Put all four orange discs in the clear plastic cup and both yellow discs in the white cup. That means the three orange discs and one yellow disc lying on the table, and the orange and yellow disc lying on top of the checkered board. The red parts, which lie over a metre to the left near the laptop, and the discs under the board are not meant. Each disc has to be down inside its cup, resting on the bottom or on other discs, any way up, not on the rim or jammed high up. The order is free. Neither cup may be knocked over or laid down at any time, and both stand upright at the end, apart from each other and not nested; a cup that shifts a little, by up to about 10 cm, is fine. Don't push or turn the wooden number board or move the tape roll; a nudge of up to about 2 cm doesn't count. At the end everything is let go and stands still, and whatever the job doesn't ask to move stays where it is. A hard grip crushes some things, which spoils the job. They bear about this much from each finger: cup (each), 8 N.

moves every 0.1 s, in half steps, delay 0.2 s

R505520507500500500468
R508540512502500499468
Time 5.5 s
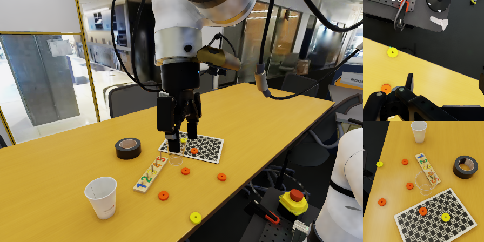C526 R504557329508596474456480413086e611479308

R512566521505500502471
R516582528508500504481
R521592535512498504491
R524592538514498503500
R527592539515498505500
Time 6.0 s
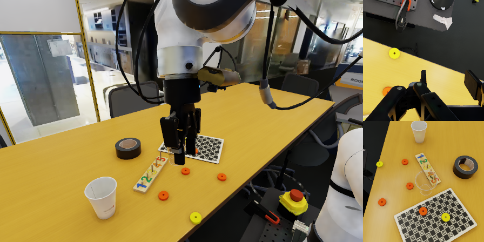C526 R505568331507597475455481413056e611479308

R527590539517498507500
R527590539517498507500
R527588539519498506500
R526588537519498506500
R526588537519498506500
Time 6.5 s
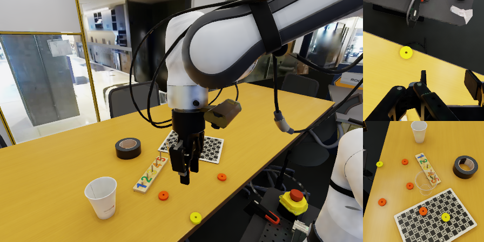C526 R508585337505598483455487412056e611479307

R526590537518498504500
R524592538518498504500
R522592537518498504500
R518586534516498503500
R514566527513498502500
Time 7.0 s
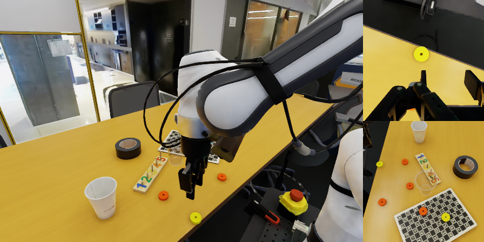C526 R513604342501600493454494411056e608479308

R511554524511498500500
R506546521509500501500
R504540518507500502500
R504536516507500502500
R503532514506500500500
